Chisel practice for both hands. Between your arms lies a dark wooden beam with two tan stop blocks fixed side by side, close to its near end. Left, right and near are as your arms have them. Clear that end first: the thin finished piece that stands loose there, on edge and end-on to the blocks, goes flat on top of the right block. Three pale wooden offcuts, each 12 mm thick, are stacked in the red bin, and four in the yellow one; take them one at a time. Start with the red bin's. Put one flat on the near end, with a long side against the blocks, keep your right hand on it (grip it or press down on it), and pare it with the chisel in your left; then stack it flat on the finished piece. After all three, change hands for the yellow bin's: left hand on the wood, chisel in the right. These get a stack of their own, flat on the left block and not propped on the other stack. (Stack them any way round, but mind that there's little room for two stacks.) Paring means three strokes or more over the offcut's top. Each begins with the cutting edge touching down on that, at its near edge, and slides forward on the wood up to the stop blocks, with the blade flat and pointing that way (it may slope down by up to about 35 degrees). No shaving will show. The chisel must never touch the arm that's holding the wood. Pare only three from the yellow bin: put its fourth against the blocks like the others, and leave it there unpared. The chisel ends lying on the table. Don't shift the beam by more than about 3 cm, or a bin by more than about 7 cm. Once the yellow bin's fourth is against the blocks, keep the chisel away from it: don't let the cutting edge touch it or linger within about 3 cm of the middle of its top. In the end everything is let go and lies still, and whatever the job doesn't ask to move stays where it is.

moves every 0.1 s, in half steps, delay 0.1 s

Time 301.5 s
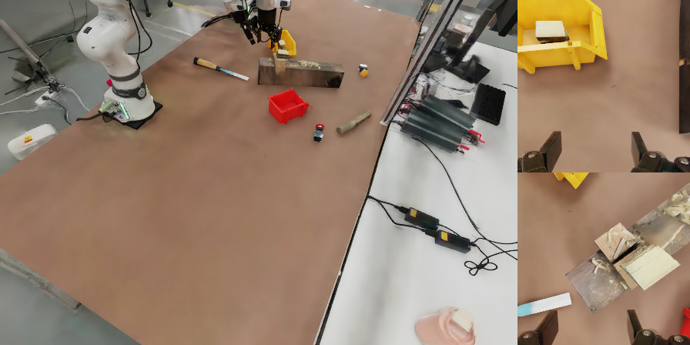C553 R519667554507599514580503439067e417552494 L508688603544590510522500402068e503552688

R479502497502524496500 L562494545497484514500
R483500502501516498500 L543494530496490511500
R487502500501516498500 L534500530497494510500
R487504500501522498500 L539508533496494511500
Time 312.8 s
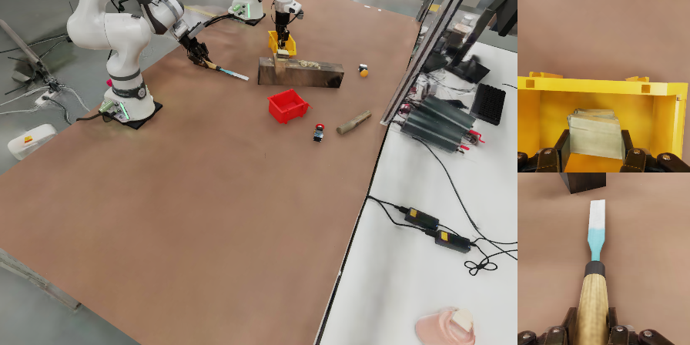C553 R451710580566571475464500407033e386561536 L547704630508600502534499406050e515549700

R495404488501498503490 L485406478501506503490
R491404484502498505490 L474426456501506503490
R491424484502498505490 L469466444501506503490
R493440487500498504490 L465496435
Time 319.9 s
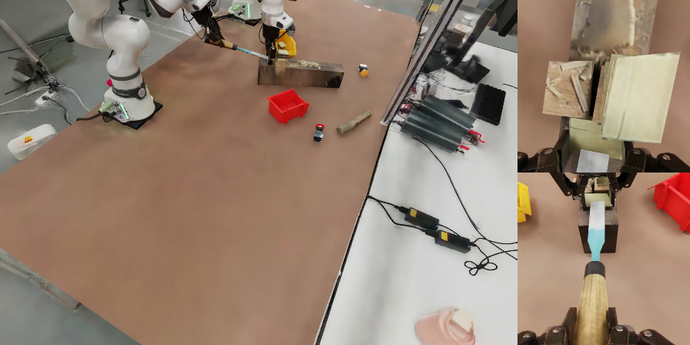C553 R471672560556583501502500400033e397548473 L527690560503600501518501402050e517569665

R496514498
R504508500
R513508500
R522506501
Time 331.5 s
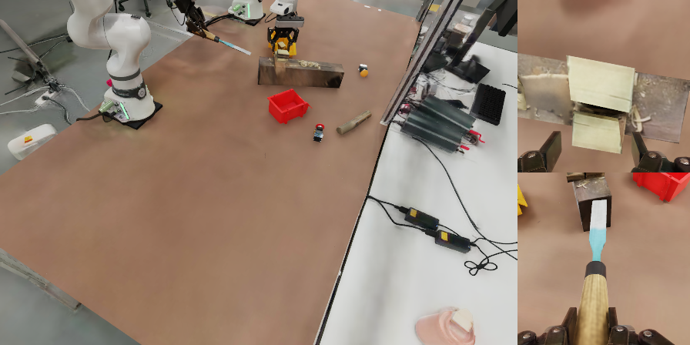C553 R452667570555583489481500402033e395547480 L539679568498600492402496478069e526559682

L507474541502468501500
L508498552501462498500
L507510549499462497500
L505518546498462499500
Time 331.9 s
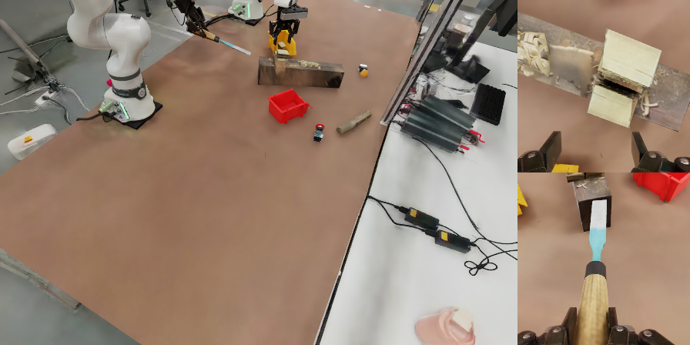C553 R452667570555583489481500402033e395547480 L541679578501600493412497452069e522555687

L507516545498462499500
L508514548499462497500
L505514549499462497500
L506514547499462497500
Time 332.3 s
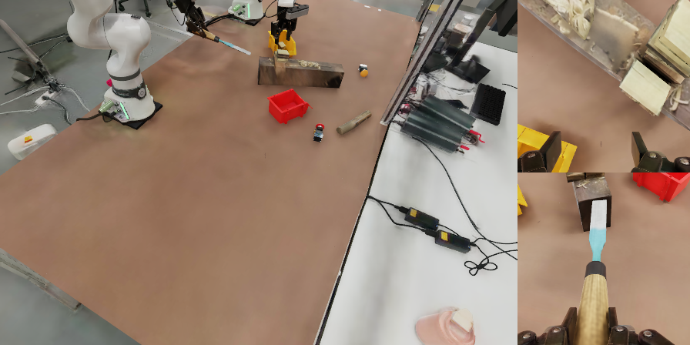C553 R452667570555583489481500402033e395547480 L542681587503600493427498432069e520552691

L511514547498462499500
L509514546498462499500
L506514547500462500500
L505514549501462498500
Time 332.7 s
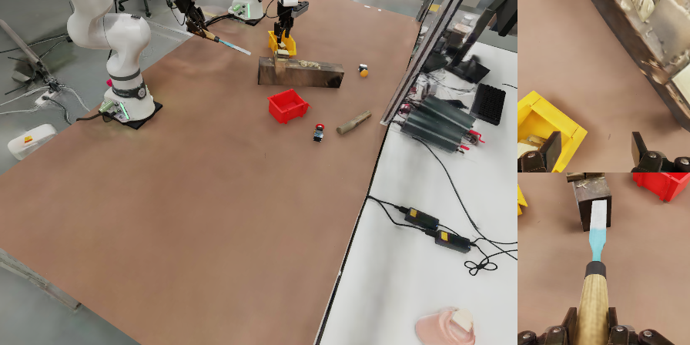C553 R452667570555583489481500402033e395547480 L544685599505600495453498412069e517550696

L507512545501462498500
L507512545499462497500
L509514546499462497500
L508514548499462497500
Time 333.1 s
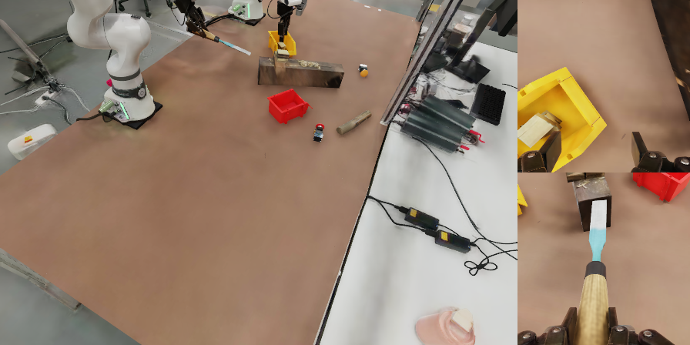C553 R452667570555583489481500402033e395547480 L546687609507600498480499402069e514548700

L508514548500462500500
L506512547500462500500
L507512545498462499500
L507512545498462499500
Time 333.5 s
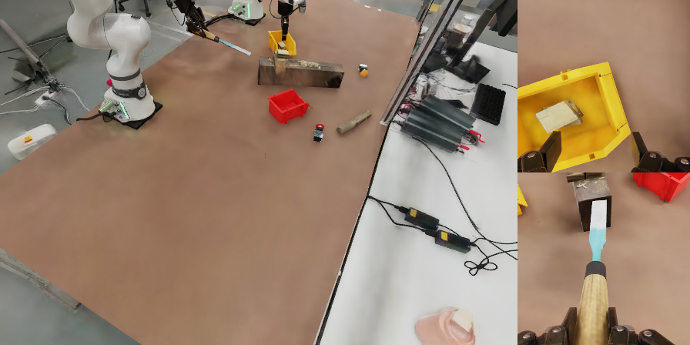C553 R452667570555583489481500402033e395547480 L547690619507600500510499400069e513547703

L507512541498466499500
L505508528500478500500
L503506520500484500500
L503506520500484500500
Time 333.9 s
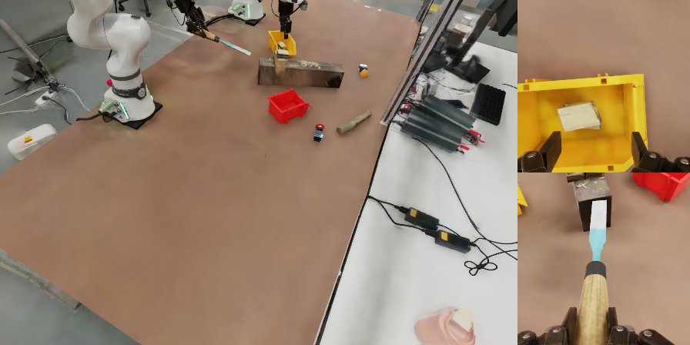C553 R452667570555583489481500402033e395547480 L548692625507600501525500403069e512547705

L505506521501484498500
L503504515498486499500
L503502511498490499500
L501502510500492500500
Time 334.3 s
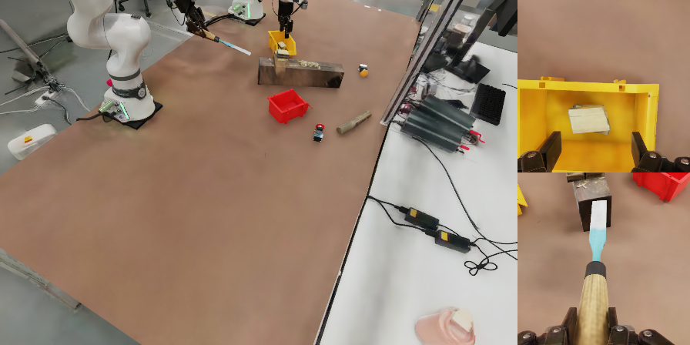C553 R452667570555583489481500402033e395547480 L549693629507600502535500406069e512546706

L501502510500492500500
L501504510500490500500
L501504510500492500500
L503500504
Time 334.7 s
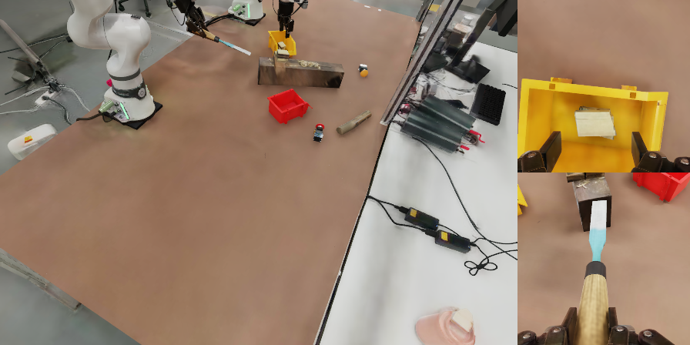C553 R452667570555583489481500402033e395547480 L549693631507600504541501409069e511546707

hold
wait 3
L497514501498496499500
L494526499498490499500
L491544500500486500500
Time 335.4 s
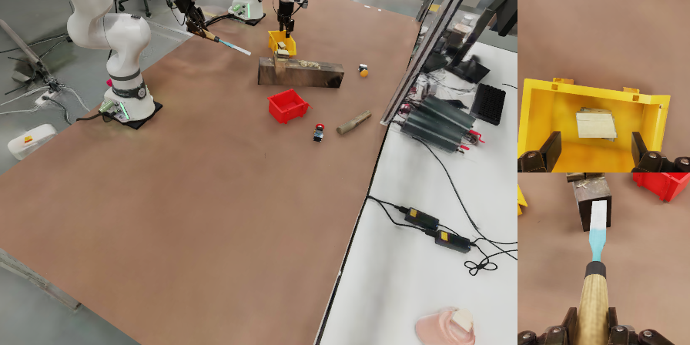C553 R452667570555583489481500402033e395547480 L549695631507600503545500410069e513547705

L493546496500488500500
L497540496500490500500
L498532499498492499500
L496524498500492500500
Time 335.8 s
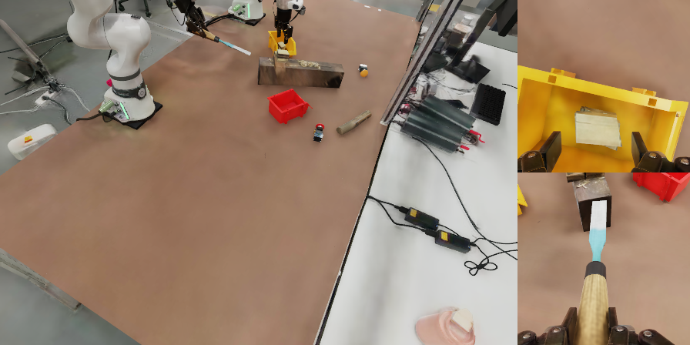C553 R452667570555583489481500402033e395547480 L547703632506600504552500414069e517549700

L496520498
L499518497
L502516496
L500518496
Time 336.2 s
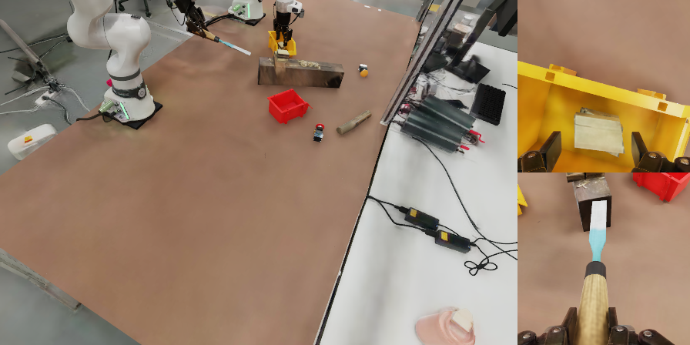C553 R452667570555583489481500402033e395547480 L547707632506600504553500415069e520550697

L500516496
L502514496501498498500
L501508498
L499504497
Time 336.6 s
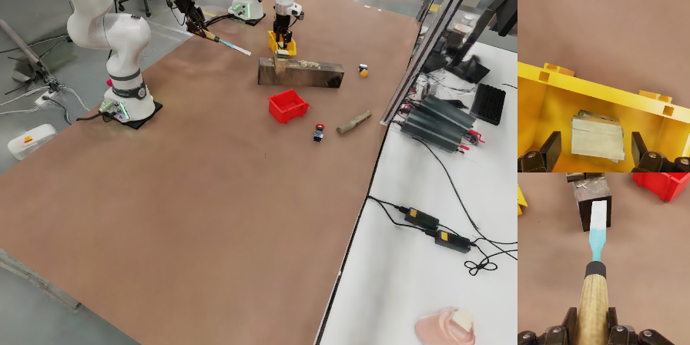C553 R452667570555583489481500402033e395547480 L547709631507600504554500416069e521551695

hold
hold
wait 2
L501502498500500500460
L501502498500500500460
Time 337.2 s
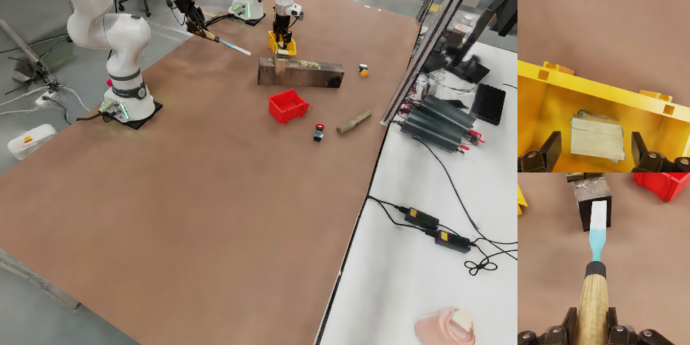C553 R452667570555583489481500402033e395547480 L547709631507600505554500416061e521551695

L501500498498500499460
L500500500498500499460
L499500502500500500460
L499500502500500500460
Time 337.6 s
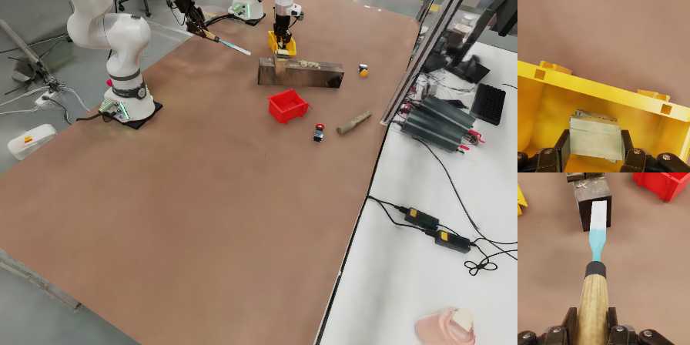C553 R452667570555583489481500402033e395547480 L547709631507600504554499416049e521551695

L499500502500500500460
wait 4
L499484502500502500490
L500466500
L498422492499506502490
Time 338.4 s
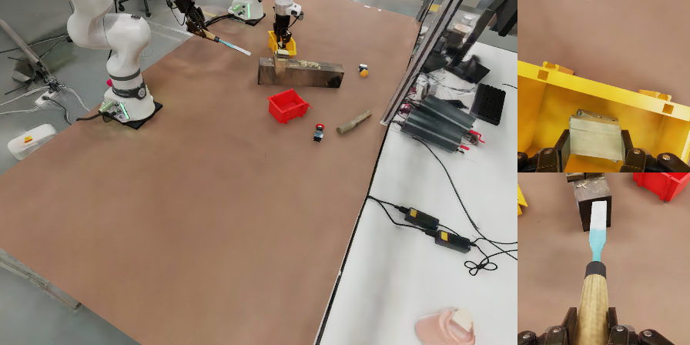C553 R452667570555583489481500402033e395547480 L547705631507600503553499415049e517549700

L494392485501510503490
L480416466501512503490
L470456447502512501490
L467490432501510503490
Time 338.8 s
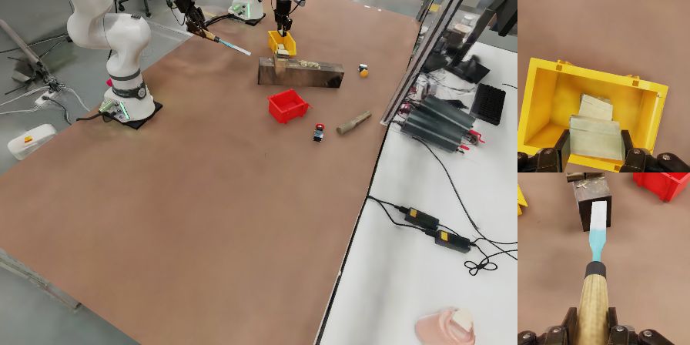C553 R452667570555583489481500402033e395547480 L543691625507600503546500411049e510546707

L484492455
L485482457500506500490
L473486449500510500490
L463484430499512502490
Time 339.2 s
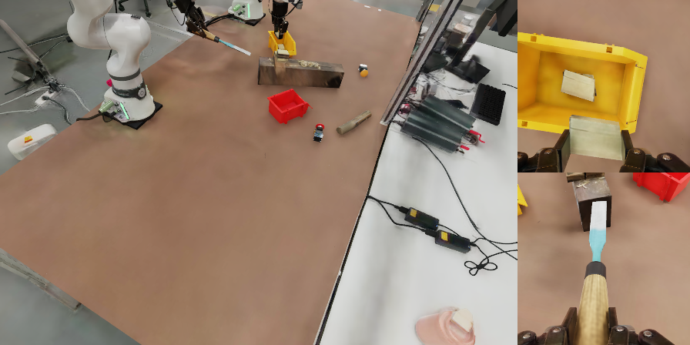C553 R452667570555583489481500402033e395547480 L538688616506600502541500409049e511547702

L481490451500506500490
L485492456500506500490
L477488446500508500490
L464484428501510503490
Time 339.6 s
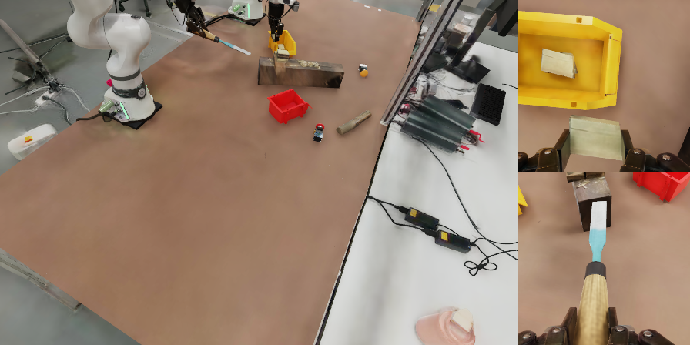C553 R452667570555583489481500402033e395547480 L532686605505600502535500406049e513549697

L479490450502506501490
L486492454500506500490
L481492442498510499490
L471488423500512500490
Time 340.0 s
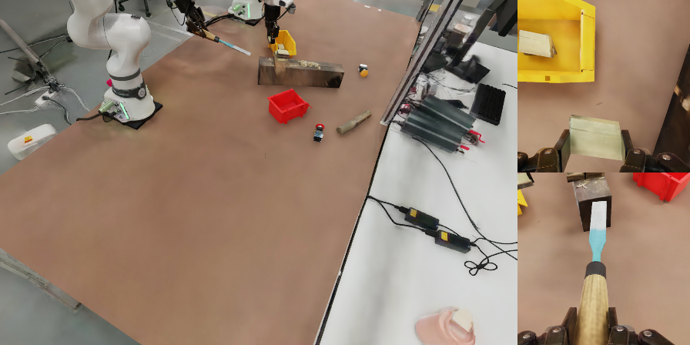C553 R452667570555583489481500402033e395547480 L528684594505600501529500404049e515551691

L483492447502506501490
L494494449500504500490
L496494441500506500490
L489496421500508500490
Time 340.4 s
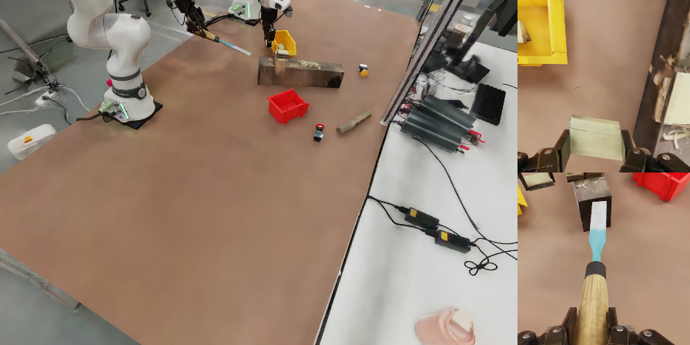C553 R452667570555583489481500402033e395547480 L524683581504600501524500403049e517556683

L495500443
L504500450500504500490
L510498453
L506500444500504500490
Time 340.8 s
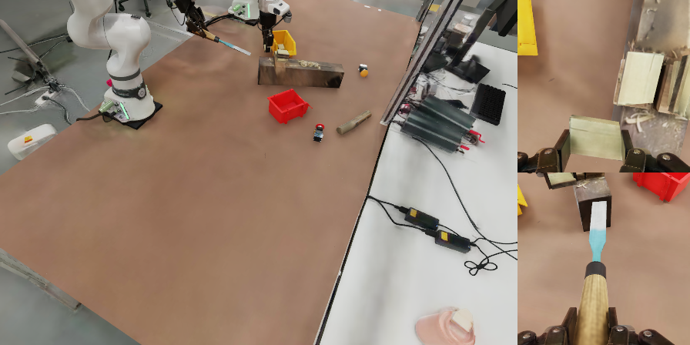C553 R452667570555583489481500402033e395547480 L524683571504600501521500402049e520561676

L504504455
L505500466500504500490
L506496472
L503498481
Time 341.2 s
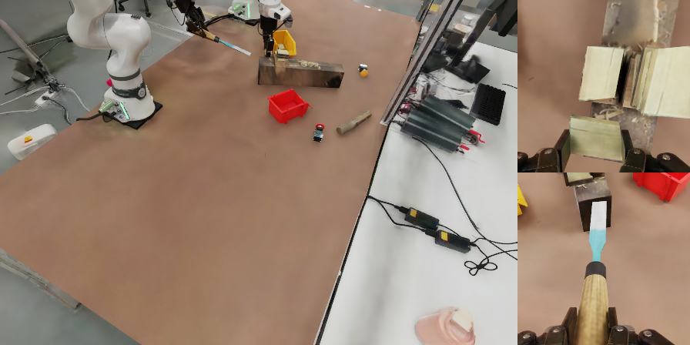C553 R452667570555583489481500402033e395547480 L524684565504600501519501402049e521565672

L503500486
L504498484
L506498481
L504500480
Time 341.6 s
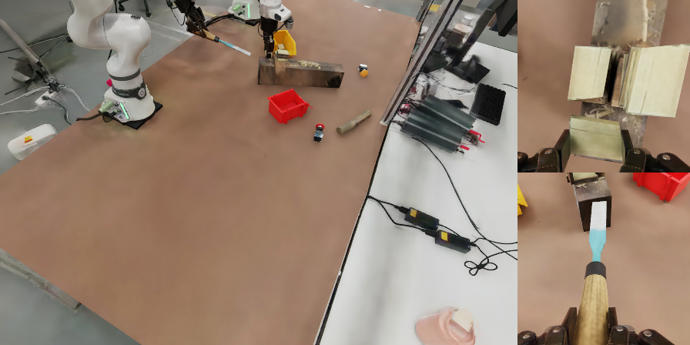C553 R452667570555583489481500402033e395547480 L525684562504600501519501402049e521566670

L504500480500502500490
L505498482
L503498490
L503500495
